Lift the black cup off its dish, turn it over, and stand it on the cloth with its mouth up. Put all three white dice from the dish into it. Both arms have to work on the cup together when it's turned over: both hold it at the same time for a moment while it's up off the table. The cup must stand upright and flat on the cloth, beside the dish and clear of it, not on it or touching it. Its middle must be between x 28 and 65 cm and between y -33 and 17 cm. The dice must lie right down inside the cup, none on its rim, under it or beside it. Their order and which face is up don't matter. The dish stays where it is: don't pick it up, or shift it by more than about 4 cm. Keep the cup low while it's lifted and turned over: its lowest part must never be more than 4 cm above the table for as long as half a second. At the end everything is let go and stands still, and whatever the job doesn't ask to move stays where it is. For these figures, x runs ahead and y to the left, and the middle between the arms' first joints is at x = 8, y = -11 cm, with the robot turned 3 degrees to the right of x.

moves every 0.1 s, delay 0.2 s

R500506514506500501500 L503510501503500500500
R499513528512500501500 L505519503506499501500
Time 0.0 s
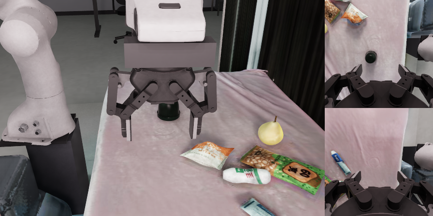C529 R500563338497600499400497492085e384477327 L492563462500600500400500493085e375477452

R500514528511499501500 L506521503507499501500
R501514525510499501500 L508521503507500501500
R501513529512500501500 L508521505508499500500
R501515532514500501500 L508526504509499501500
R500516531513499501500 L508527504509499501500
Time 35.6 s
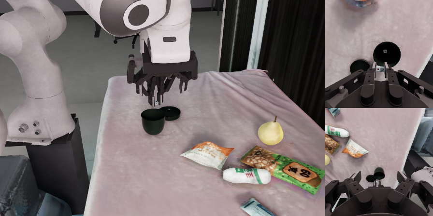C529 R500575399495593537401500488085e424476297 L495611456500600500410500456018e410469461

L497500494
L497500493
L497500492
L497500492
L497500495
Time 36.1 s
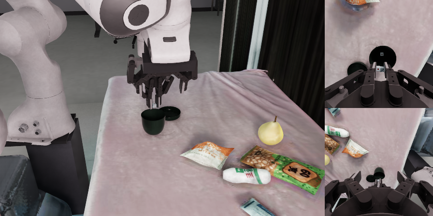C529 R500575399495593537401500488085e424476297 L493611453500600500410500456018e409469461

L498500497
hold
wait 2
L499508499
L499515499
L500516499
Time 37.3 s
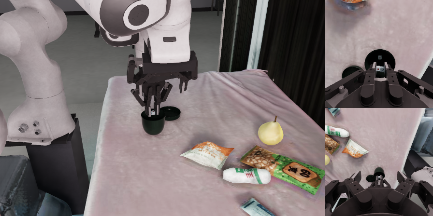C529 R500575399495593537401500488085e424476297 L492617451500600500410500456018e416469459

L501507500
L501508501
L501506501
L501503500
hold
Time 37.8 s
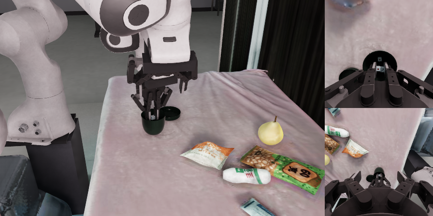C529 R500575399495593537401500488085e424476297 L492621451500600500410500456018e421470457

hold
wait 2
L500501501500500500514
L500501501500500500508
L500499500500500500508
hold
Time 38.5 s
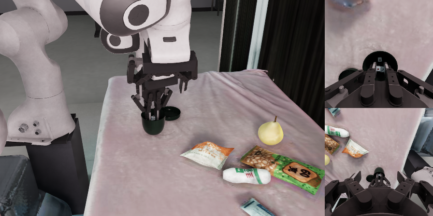C529 R500575399495593537401500488085e424476297 L492622451500600500410500456022e421470457

L500489500
L499480501
L498468504
L495464508
L496478506
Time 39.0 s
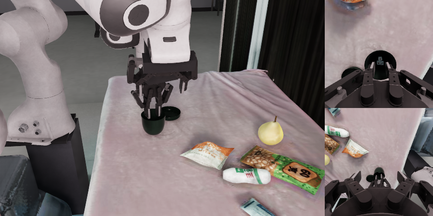C529 R500575399495593537401500488085e424476297 L493616451501600500410500456026e416470459

L497493503
L499504500
L500502500
hold
hold
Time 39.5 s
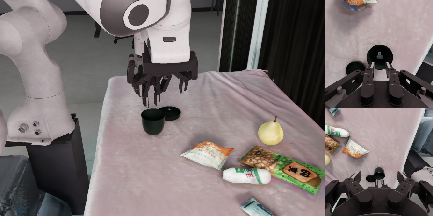C529 R500575399495593537401500488085e424476297 L492609453500600500410500456026e405470462

hold
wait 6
L500491500500500500540
L500482500500500500540
L500471500500500500540
L500468500500500500540
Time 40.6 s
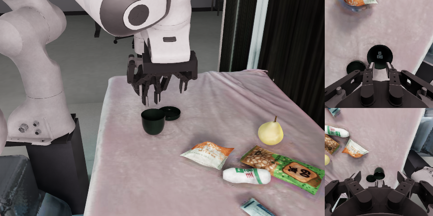C529 R500575399495593537401500488085e424476297 L491607453500600500410500456033e402470462

L500468500500500501539
L500469500500500501530
L500483500500500501521
L500495499500500500512
L500504499
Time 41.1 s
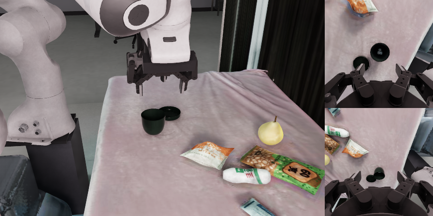C529 R500575399495593537401500488085e424476297 L492592453500600500410500456077e388473464

L502502499
hold
hold
hold
hold
hold
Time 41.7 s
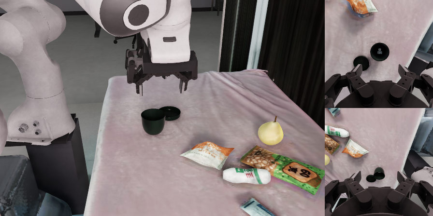C529 R500575399495593537401500488085e424476297 L491591453500600501410500456085e387473464

hold
hold
hold
hold
hold
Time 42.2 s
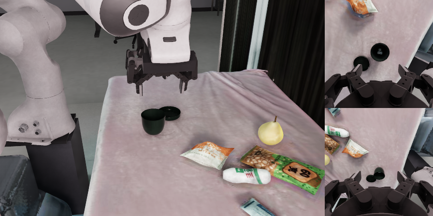C529 R500575399495593537401500488085e424476297 L492591453500600500410500456085e387473464

hold
hold
hold
hold
hold
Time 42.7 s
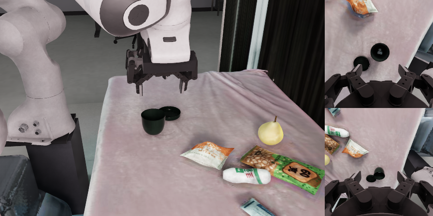C529 R500575399495593537401500488085e424476297 L492591453500600500410500456085e387473464

hold
hold
hold
hold
hold
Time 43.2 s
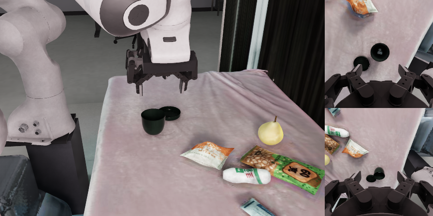C529 R500575399495593537401500488085e424476297 L492591453500600500410500456085e387473464

done
